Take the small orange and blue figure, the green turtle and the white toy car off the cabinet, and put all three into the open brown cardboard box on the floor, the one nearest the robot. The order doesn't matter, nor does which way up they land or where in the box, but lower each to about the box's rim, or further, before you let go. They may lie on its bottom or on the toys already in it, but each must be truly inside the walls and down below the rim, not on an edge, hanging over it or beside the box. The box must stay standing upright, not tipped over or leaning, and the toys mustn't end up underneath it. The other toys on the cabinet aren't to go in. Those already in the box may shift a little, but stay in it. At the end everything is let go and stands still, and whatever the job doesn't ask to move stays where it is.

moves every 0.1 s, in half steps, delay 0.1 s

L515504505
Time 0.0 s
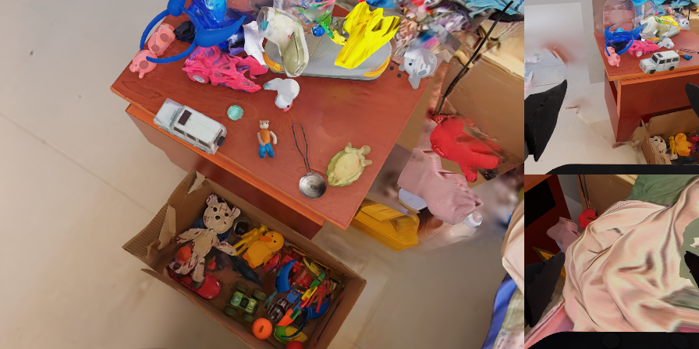C575 R638635235493559580600500508093e580613114 L379634286569526567570500428093e330653154

L529508511500502503500
L563516518496516517500e461434531
L584522526495526530500e441398563
L597528528494532541500
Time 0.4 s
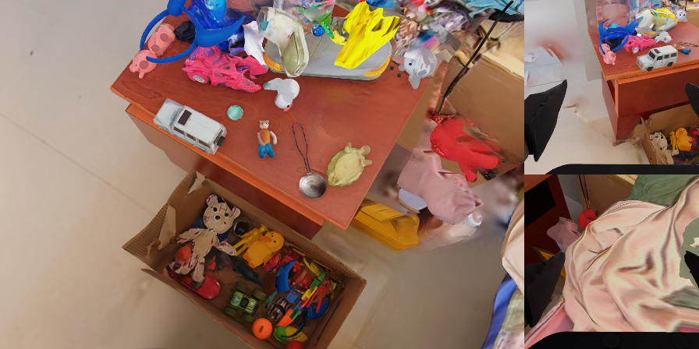C575 R638635235493559580600500508093e580613114 L388636289571533562564505424093e326647160

L595528532495534545500
L596526534494536544500e463402651
L593526533494536544500e483410665
L592530532494536546495
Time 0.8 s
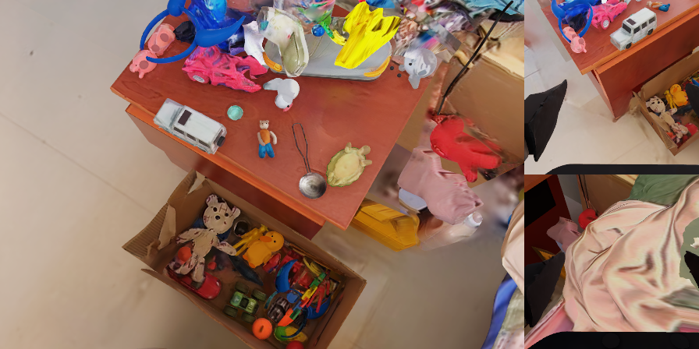C575 R638635235493559580600500508093e580613114 L408641296570558542539519410093e317628188

L593524533494536544495
L591526536500544533493
L558524528501532521500e540518626
L528506510499508501500
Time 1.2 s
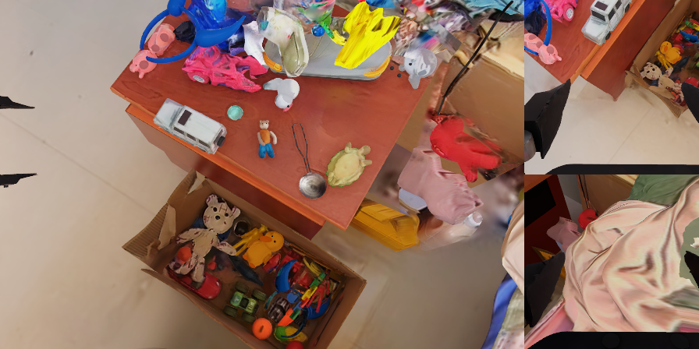C575 R638635235493559580600500508093e580613114 L425647302560577523506524403087e321621221

L494494508
hold
hold
hold
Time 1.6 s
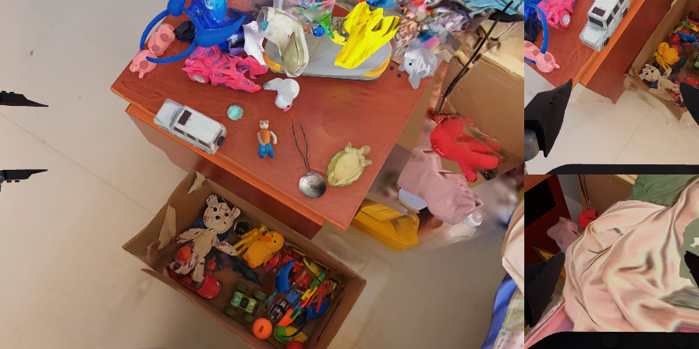C575 R638635235493559580600500508093e580613114 L427647303560577523505525403086e323622226

hold
L511502503500500500493
L521504508500500500493
L542510513501512504495
L556516519502522509500
L569516521502534511500
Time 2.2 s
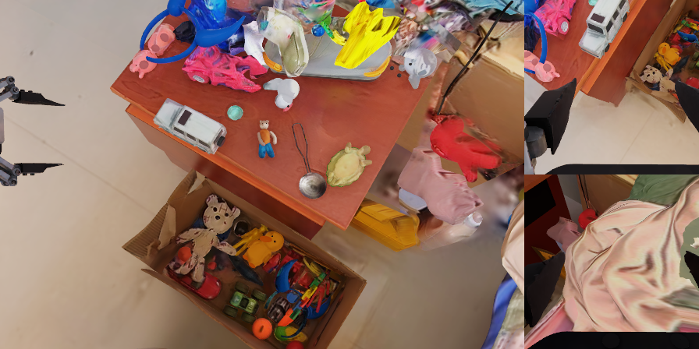C575 R638635235493559580600500508093e580613114 L433649305559578520498526403079e327624233

L568516527502540514500e572492602
L575518531498538521500e591468607
L572520537497534530500
L575522531496526537500
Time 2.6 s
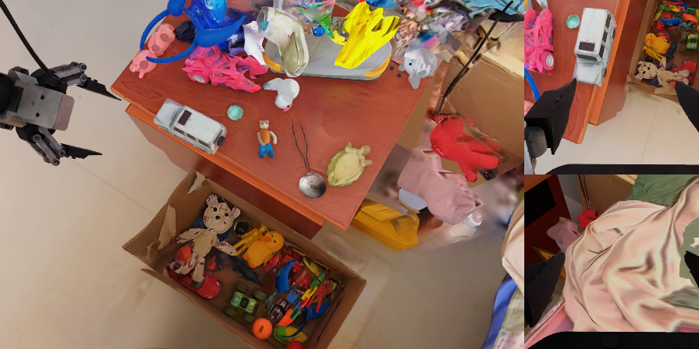C575 R638635235493559580600500508093e580613114 L448653310551586504467523408079e344621254

L568524532495516542500
L557522535500508547500
L550524536502502550500
L543522531504500545500e655380509
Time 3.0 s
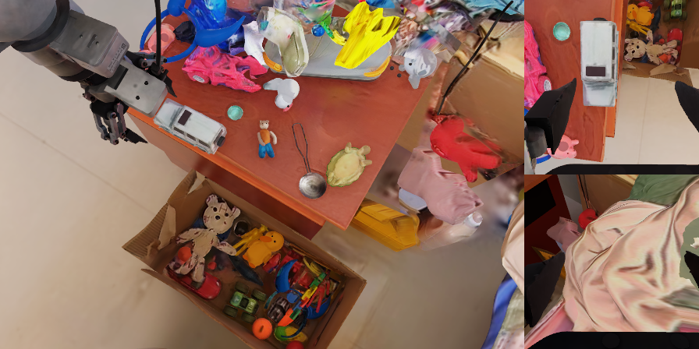C575 R638635235493559580600500508093e580613114 L464659315523597496451508413079e371600268

L538522530507500540500
L527518529506498524500
L523516519502498509500e564474493
L508510514e529482493
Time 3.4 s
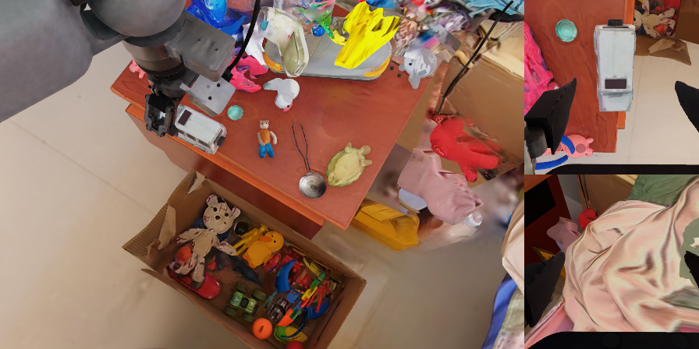C575 R638635235493559580600500508093e580613114 L473663319500600499450499414079e397584269

L498500510
L498496504
hold
hold
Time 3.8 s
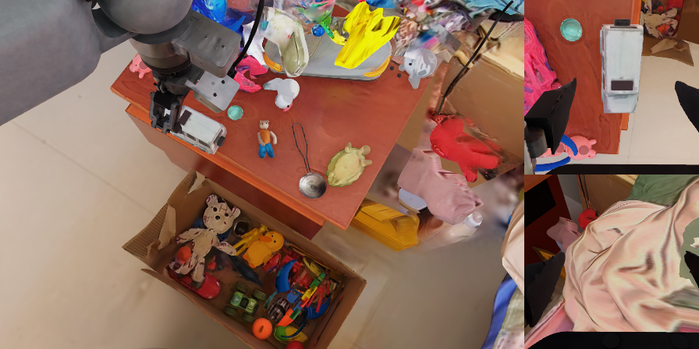C575 R638635235493559580600500508093e580613114 L473664320500600499450499413079e400582269

hold
L497510503
L494522503
L486548502
L480568505e501498499
L480574505e509494498
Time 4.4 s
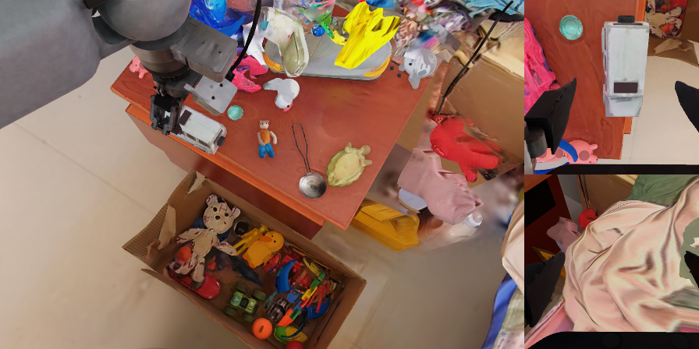C575 R638635235493559580600500508093e580613114 L473670321501600499450500413079e399584269

L481562506
L492550500
L493546495
L496530498e510496499
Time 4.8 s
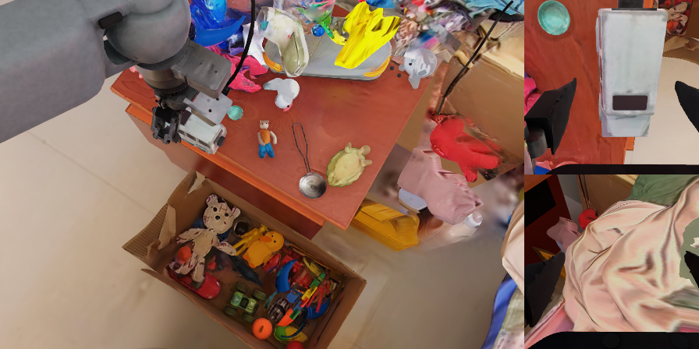C575 R638635235493559580600500508093e580613114 L470681322500600500450500413079e400584270

L496520498e513488496
L497506500503500503460
L499502499501500501460
L500502497500500500460
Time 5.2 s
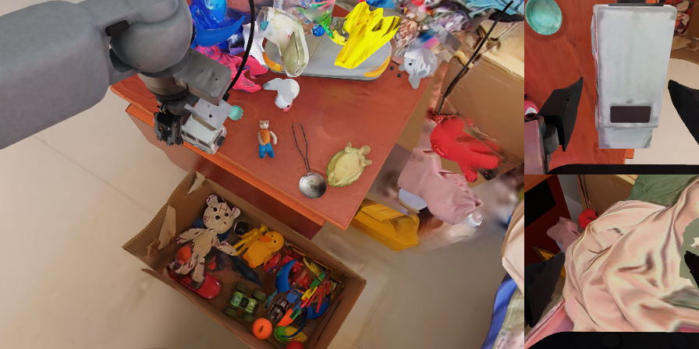C575 R638635235493559580600500508093e580613114 L470685322499600500451499413060e401584269

L500500500500500500460
L500500500500500500460
L500502500500500500460
L500490497
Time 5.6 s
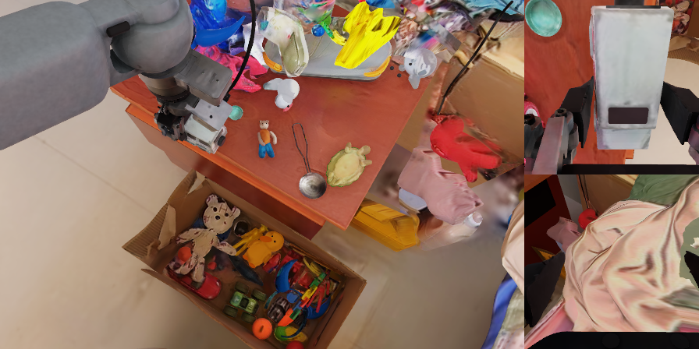C575 R638635235493559580600500508093e580613114 L470685322499600500450500413051e401583269

L500478494
L507454478
L514440460
L526448419e497438462
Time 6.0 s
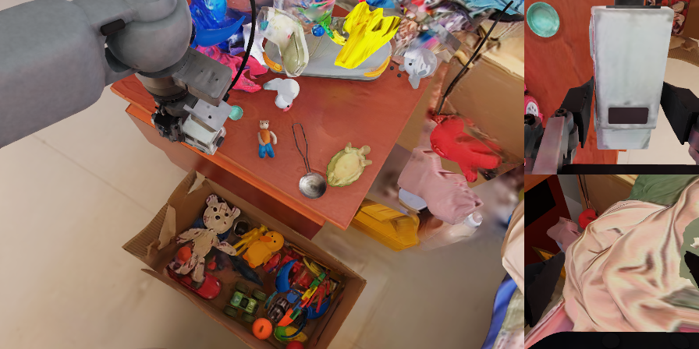C575 R638635235493559580600500508093e580613114 L470679319499600500451499413051e400580267

L530466388e498432456
L526486369500500503490
L527496367500496503490
L531512365499496501490e511464471
